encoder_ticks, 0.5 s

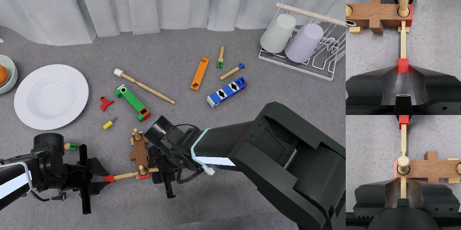R joints 34 126 60 -6 -18 132, 298 18 34, 5 43 -90, 100 -9 1, 19. L joints -2 121 59 -26 30 -89, 310 142 35, -6 -50 -86, -100 10 2, 18. Camera 157 6 756, 36 -11 -92, -29 -96 1
2438,3481,2734,1984,1844,3548,19,2028,3427,2714,1756,2394,1038,18

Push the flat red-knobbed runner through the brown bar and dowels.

2439,3481,2734,1986,1839,3548,18,1989,3427,2709,1787,2398,998,0
